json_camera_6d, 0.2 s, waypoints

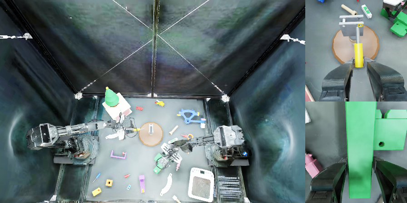R 105 386 1191, -18 58 79, -73 -62 29, 36. L -117 183 1122, 75 23 62, 5 91 -40, 13. Camera 1256, 2 -44 -90
{"right": {"position": [0.105, 0.386, 1.191], "rotation": [-0.655, 0.528, -0.540, -0.734, -0.616, 0.288], "gripper": 0.036}, "left": {"position": [-0.117, 0.183, 1.122], "rotation": [0.658, -0.335, -0.674, 0.049, 0.913, -0.405], "gripper": 0.013}}

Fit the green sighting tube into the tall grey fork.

{"right": {"position": [0.105, 0.379, 1.175], "rotation": [-0.649, 0.531, -0.545, -0.740, -0.606, 0.292], "gripper": 0.000}, "left": {"position": [-0.117, 0.183, 1.122], "rotation": [0.658, -0.329, -0.677, 0.036, 0.912, -0.408], "gripper": 0.000}}
